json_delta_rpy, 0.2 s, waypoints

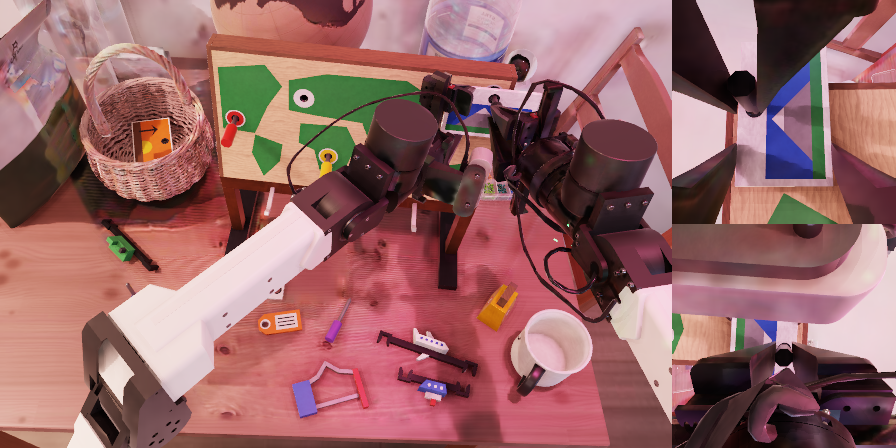R 450 -202 354, 92 30 -25, 26 2 96, 14. L 477 -169 326, 76 -62 -23, -25 4 -97, 67. Camera 0 4 849, 52 -3 -85, -1 -100 3

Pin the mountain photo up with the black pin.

{"right": {"position": {"x": 7.3, "y": -1.5, "z": -1.4}, "rotation": {"roll": -0.1, "pitch": -0.2, "yaw": -0.3}, "grip": 0.00}, "left": {"position": {"x": -0.1, "y": -0.2, "z": 0.0}, "grip": 0.31}}
